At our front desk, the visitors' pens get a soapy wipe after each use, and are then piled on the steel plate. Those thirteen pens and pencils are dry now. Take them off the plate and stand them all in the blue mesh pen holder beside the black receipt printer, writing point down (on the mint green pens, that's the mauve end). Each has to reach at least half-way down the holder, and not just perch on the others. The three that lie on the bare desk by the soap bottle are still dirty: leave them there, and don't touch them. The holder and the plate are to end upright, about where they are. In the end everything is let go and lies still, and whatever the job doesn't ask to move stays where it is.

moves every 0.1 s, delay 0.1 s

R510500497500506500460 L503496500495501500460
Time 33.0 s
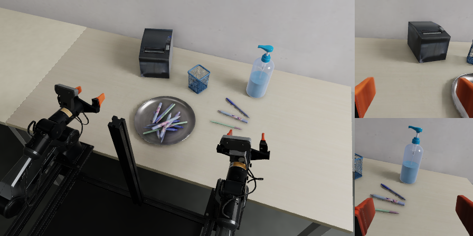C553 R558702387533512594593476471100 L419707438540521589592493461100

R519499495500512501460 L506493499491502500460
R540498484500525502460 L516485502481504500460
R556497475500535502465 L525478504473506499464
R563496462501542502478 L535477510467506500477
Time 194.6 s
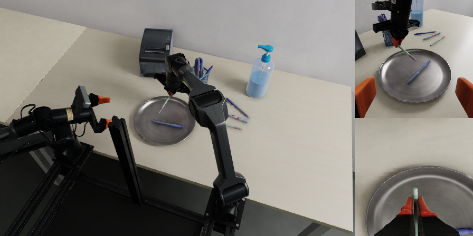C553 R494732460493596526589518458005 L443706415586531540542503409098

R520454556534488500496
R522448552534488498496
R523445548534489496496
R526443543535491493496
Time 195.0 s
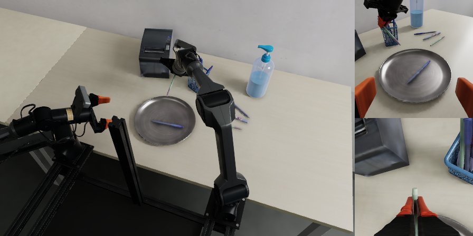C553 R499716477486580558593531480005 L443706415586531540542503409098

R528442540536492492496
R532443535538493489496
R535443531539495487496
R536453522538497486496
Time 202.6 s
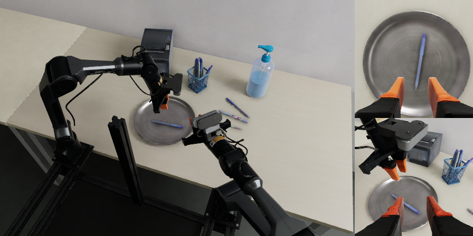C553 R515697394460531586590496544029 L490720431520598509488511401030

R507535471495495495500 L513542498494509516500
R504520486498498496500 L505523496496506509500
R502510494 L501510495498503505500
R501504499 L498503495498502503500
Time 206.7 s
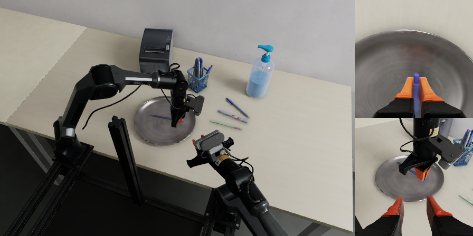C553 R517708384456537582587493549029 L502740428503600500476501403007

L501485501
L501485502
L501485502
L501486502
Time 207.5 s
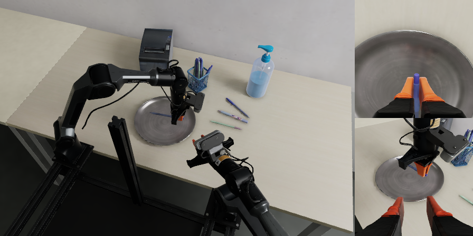C553 R517708384456537582587493549029 L503736428505600501476502403007

hold
L506494505501497497493
L511488510501495494493
L521475523503489486493
L529465535505484480493
L535457545507480475493
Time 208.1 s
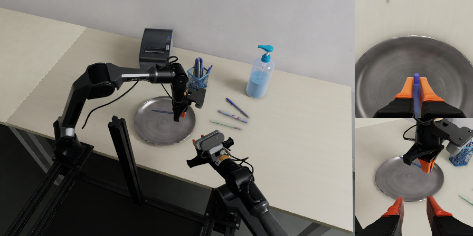C553 R517708384456537582587493549029 L506732432511599503481506402007

L538453549507479472493
L536451551507479471493
L533449553507479470493
L530448555506479469493
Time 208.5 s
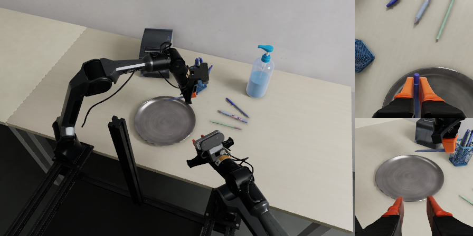C553 R517708384456537582587493549029 L516719444534593514503514401007

L527446555506480468493
L522445557506480466493
L519444557506481465493
L514444559507481463493
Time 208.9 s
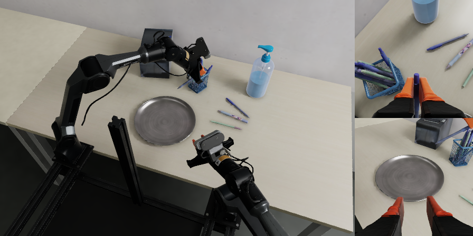C553 R517708384456537582587493549029 L526702464559573533534515407007

L509445559507482461493
L502455555507484461493
L495466550506486463493
L489484540505489467493
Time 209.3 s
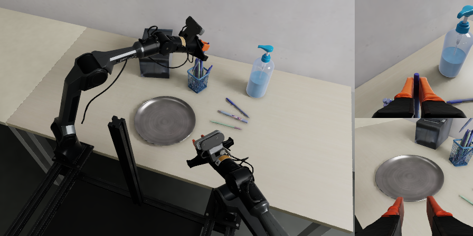C553 R517708384456537582587493549029 L529686483575542551555504417007

L485496531504491470493
L486505519503494477493
L488507511503497484493
L493506506502498491493
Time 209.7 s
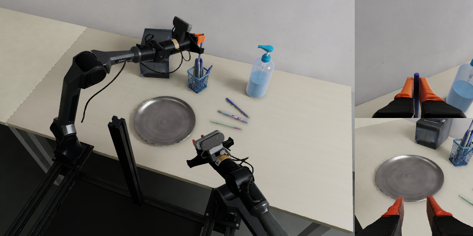C553 R517708384456537582587493549029 L525685492578517560562491422007

L496504505501499495493
L497504504
L498505504
L498505504
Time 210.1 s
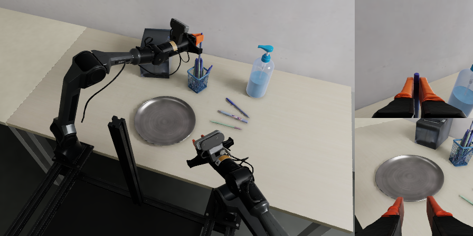C553 R517708384456537582587493549029 L524684492578512561562489423007

L498505504
L498505503
L499505502
L500504501
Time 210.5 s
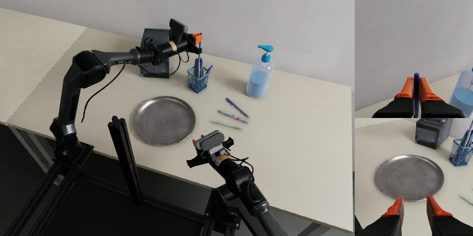C553 R517708384456537582587493549029 L524685493578511562563488423007

hold
hold
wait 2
L499513497502500501509
L498527493505501501500
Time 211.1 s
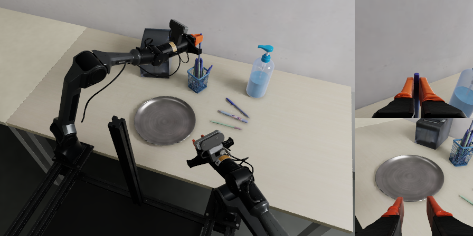C553 R517708384456537582587493549029 L524686493578512562563488423007

L498536492505501501500
L500538491503501501500
L501534492
L502530492
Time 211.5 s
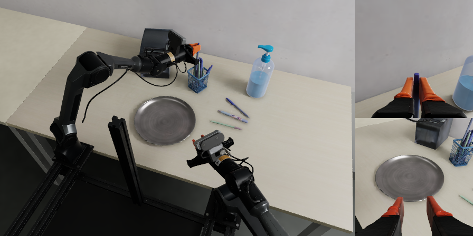C553 R517708384456537582587493549029 L522696492578511562562492422008

L503526492501501499500
L502525493
L502522493
L502520493500501500500
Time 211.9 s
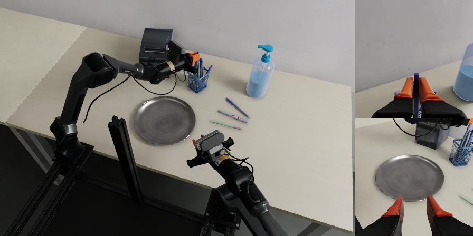C553 R517708384456537582587493549029 L522708490579510561562492422008

L502517494
L502516494500501500500
L502510495
L503505496
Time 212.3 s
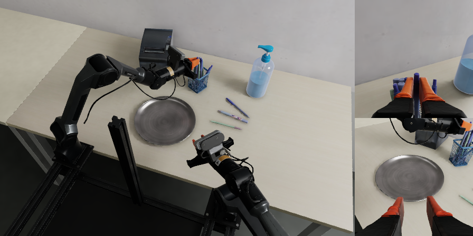C553 R517708384456537582587493549029 L521713489579510561561492421008

L503502496
L503500496
L503500497
L503500497
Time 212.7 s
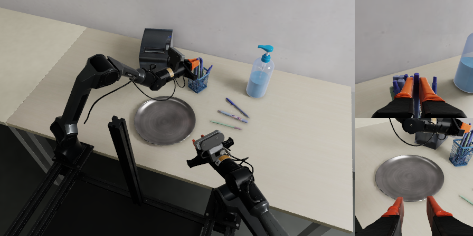C553 R517708384456537582587493549029 L521714488579510561561492421008

L502500497
L501500498
hold
hold
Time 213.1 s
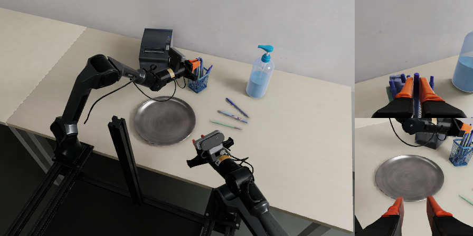C553 R517708384456537582587493549029 L522714488579510560561492421008

hold
L500500501500500500514
L500500501500500500509
hold
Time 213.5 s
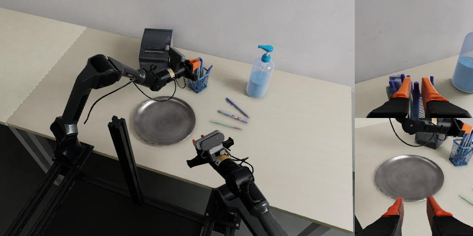C553 R517708384456537582587493549029 L522714488579510560561492421016

hold
hold
hold
L498498498
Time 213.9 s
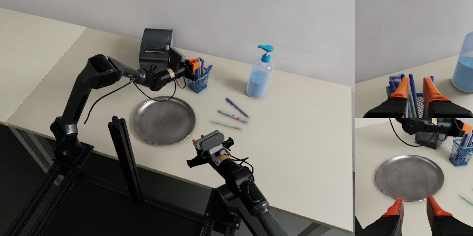C553 R517708384456537582587493549029 L522714488579510560561492421017

L495496496
L487492490500500500512
L480484485501500499512
L472475479501500498506
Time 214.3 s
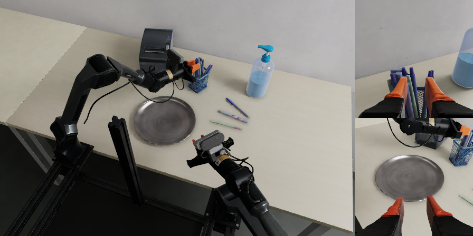C553 R517708384456537582587493549029 L520715486579512560561492421025

L466470475
L461470471
L459472469
L466478475
